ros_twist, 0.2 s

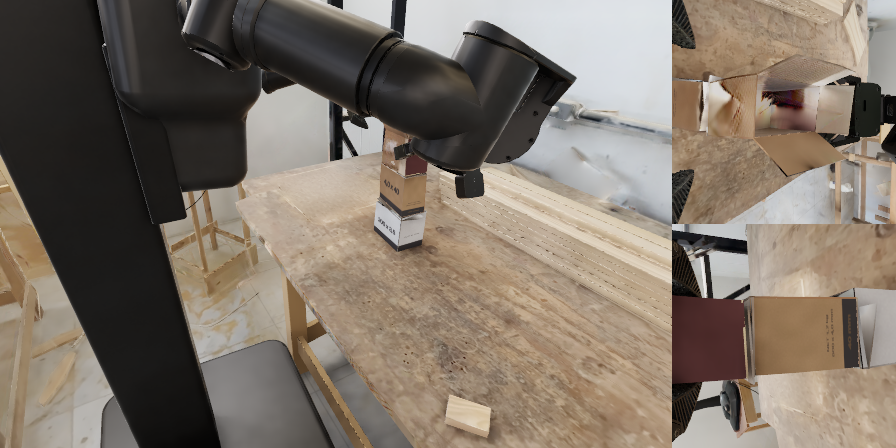R 418 -35 246, 0 86 -51, -100 3 5, 63. L 424 80 265, -8 -84 -53, -100 5 6, 94. Camera -114 -754 576, 37 78 -51, 90 -43 0

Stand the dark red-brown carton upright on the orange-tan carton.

right_twist: {linear: {x: 0.000, y: 0.000, z: 0.000}, angular: {x: 0.00, y: 0.00, z: 0.00}}
right_gripper: {position: 0.057}
left_twist: {linear: {x: -0.002, y: -0.035, z: -0.021}, angular: {x: -0.38, y: 0.05, z: 0.00}}
left_gripper: {position: 0.095}
